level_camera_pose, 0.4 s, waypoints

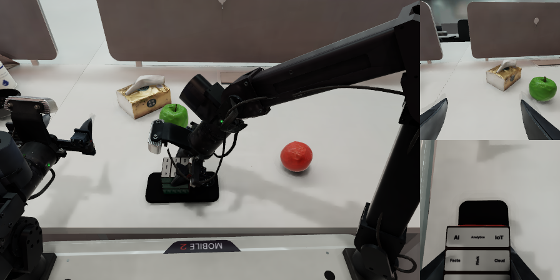R -64 456 387, -55 83 -3, -3 2 100, 57. L -289 360 441, 8 4 100, 100 2 -8, 88. Camera 512, 1 68 73, 100 -2 0
R484614347445583497497502600057 L428590360508504600600502492088

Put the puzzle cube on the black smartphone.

R484616347444583497497501600074
